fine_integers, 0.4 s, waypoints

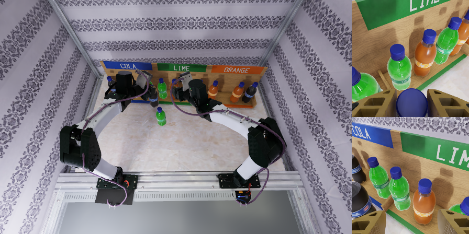R 428 -9 231, 81 49 -32, 50 -86 -5, 49. L 440 134 213, 66 -58 -48, -65 -76 4, 28. Camera -104 1 848, 49 1 -87, 0 -100 -1
42823,-851,23069,-22337,-5589,-15806,4871,44013,13377,21313,22768,-8093,13317,2793

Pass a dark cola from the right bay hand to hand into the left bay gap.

45942,-491,20427,-25732,-2539,-16057,4842,45337,21531,24176,24327,-4104,16396,0
